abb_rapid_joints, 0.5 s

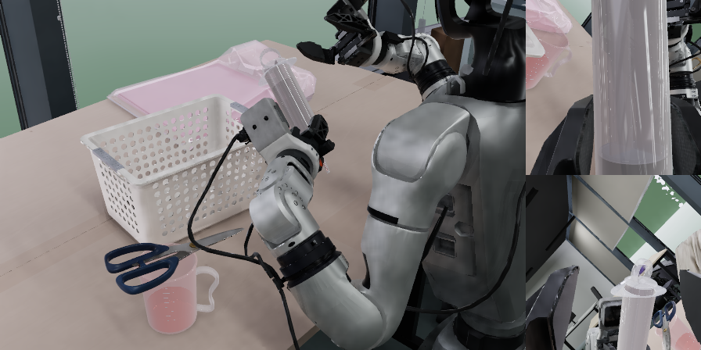R joints -49 -22 -25 8 95 79 20, 308 -44 289, 24 90 36, 63 14 -76, 65. L joints -6 26 32 -42 -101 70 -3, 219 66 202, 54 -84 -2, -61 -41 68, 37. Camera -294 655 602, 61 -60 -52, -70 -72 0
T_ROB_R: MoveAbsJ [-48.9,-22.1,-24.6,8.4,94.7,78.9,20.2], vmax, fine, tool0;
T_ROB_R: g_MoveTo 65.2;
T_ROB_L: MoveAbsJ [-5.8,25.6,31.6,-41.6,-100.5,70.3,-3.2], vmax, fine, tool0;
T_ROB_L: g_MoveTo 37.0;

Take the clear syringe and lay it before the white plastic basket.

T_ROB_R: MoveAbsJ [-47.9,-24.3,-22.2,8.2,96.3,76.2,21.3], vmax, fine, tool0;
T_ROB_R: g_MoveTo 66.1;
T_ROB_L: MoveAbsJ [3.4,35.2,31.4,-51.0,-81.2,73.4,-14.5], vmax, fine, tool0;
T_ROB_L: g_MoveTo 0.0;
